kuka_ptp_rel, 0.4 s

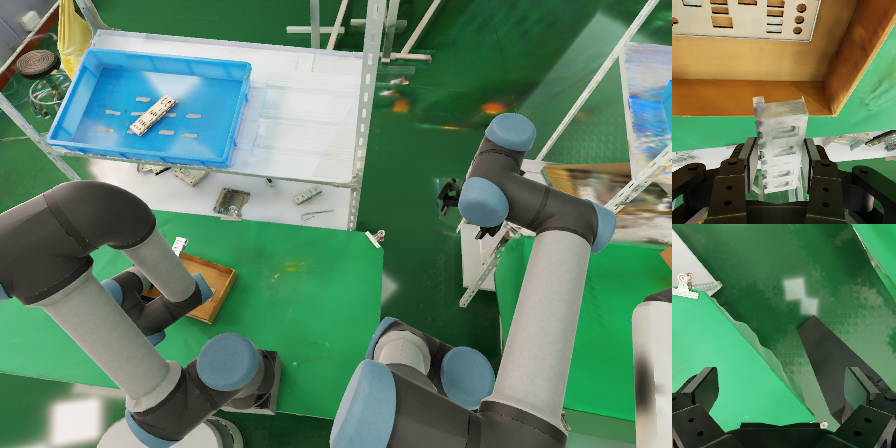R joints -203 -118 117 -88 -91 18, 319 -245 557, -2 -1 -100, -66 -75 3, 85. L joints -138 -53 147 -216 -121 -135, 310 541 244, 68 -7 -73, 18 98 7, 30. Camera -158 37 1311, 51 1 -86, 6 -100 3

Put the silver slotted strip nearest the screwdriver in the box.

L: PTP_REL {A1 -0.18, A2 0.08, A3 0.27, A4 -0.62, A5 0.36, A6 -0.31}
L: GRIP(0.0)
